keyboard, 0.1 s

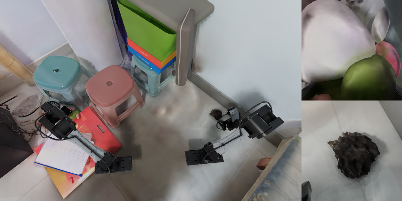R 482 1020 380, -33 71 62, 89 2 46, 98. L -630 1051 427, -25 89 39, 60 -17 78, 68. Camera 1089, -2 89 46, 100 2 0

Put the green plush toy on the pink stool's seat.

R> x1 L> a5 r14 w1 i1 j1 x7
